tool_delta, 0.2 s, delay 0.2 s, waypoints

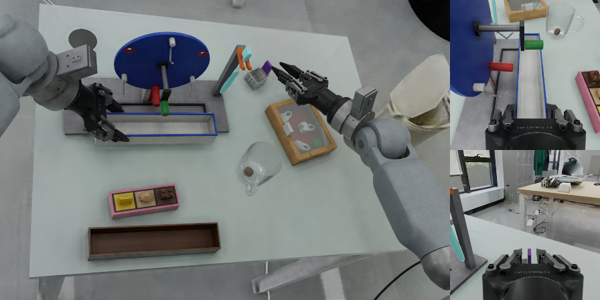R 387 795 637, -57 35 74, 79 0 61, 25. L 57 827 441, 64 76 11, 17 0 -99, 52. Camera 880, 28 86 44, 95 -31 0

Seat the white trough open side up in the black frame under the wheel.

R500500500500500500499 L496465504500500499486
